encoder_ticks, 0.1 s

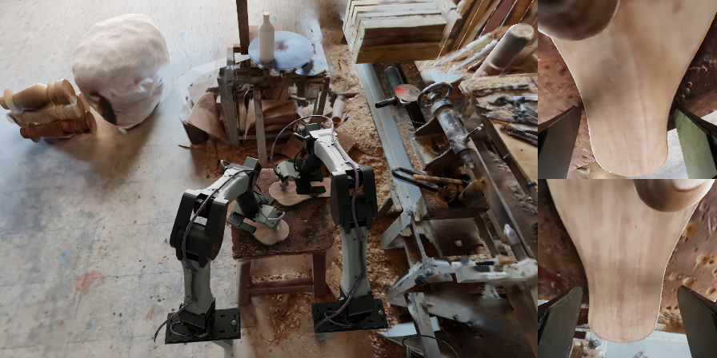R joints 7 129 106 -67 -14 -92, 429 -150 37, -4 23 -97, 99 15 -1, 85. L joints -21 114 77 -56 13 103, 328 76 17, -14 -19 -97, -83 56 0, 86. Camera -118 26 952, 54 -3 -84, -6 -100 0
2130,3519,3250,1284,1891,1005,85,1804,3349,2929,1406,2200,3224,86

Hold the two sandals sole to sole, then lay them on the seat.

2131,3522,3248,1283,1892,1007,87,1804,3349,2929,1406,2200,3224,87
